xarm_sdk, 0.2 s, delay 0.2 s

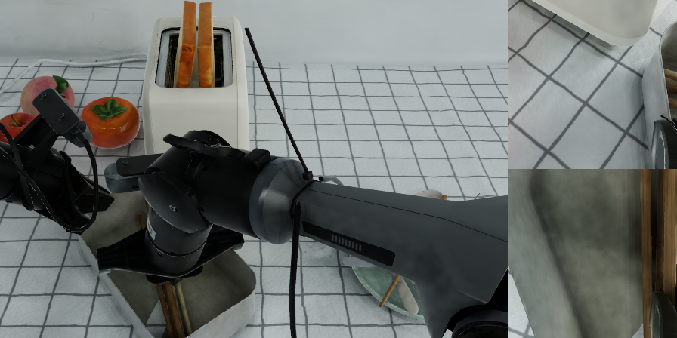R 369 114 28, 27 21 -94, 32 -94 -11, 5. L 452 199 56, 41 -53 -74, -79 -61 1, 2. Camera 12 30 520, 73 -2 -68, -1 -100 2
right.set_servo_cartesian([369.0, 114.4, 28.2, -173.1, -18.9, 16.3])
right.set_gripper_position(42)
left.set_servo_cartesian([452.4, 199.5, 56.2, 179.5, -42.2, -51.8])
left.set_gripper_position(18)

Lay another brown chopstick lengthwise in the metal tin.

right.set_servo_cartesian([369.3, 114.3, 27.7, -173.1, -19.0, 16.3])
right.set_gripper_position(170)
left.set_servo_cartesian([452.4, 199.5, 56.2, 179.6, -42.1, -52.0])
left.set_gripper_position(0)
